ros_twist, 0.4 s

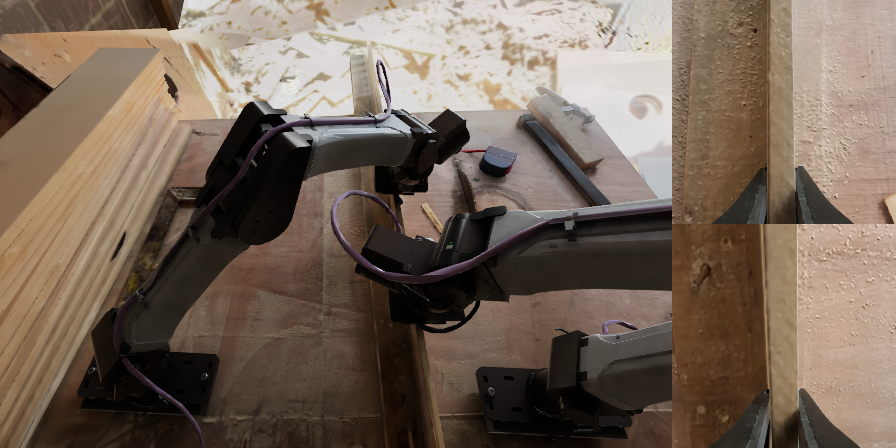R 121 -111 61, 23 -1 -97, 6 -100 3, 12. L 403 -91 58, 55 7 -83, 7 -100 -3, 11. Camera -82 -1 571, 59 4 -81, 5 -100 -2

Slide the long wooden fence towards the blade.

right_twist: {linear: {x: -0.001, y: 0.000, z: -0.001}, angular: {x: 0.01, y: -0.01, z: 0.00}}
right_gripper: {position: 0.000}
left_twist: {linear: {x: -0.001, y: 0.000, z: -0.001}, angular: {x: 0.01, y: 0.00, z: 0.00}}
left_gripper: {position: 0.000}
